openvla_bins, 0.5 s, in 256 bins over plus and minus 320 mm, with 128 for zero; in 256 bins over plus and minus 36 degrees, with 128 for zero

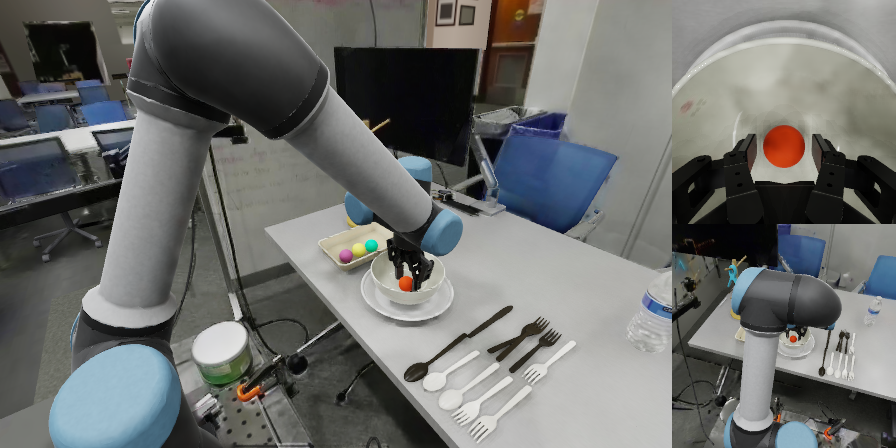R 176 135 824, 6 87 49, 53 39 -75, 50. Camera 575, -5 -87 -49

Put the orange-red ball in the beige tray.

128 127 128 128 128 128 101
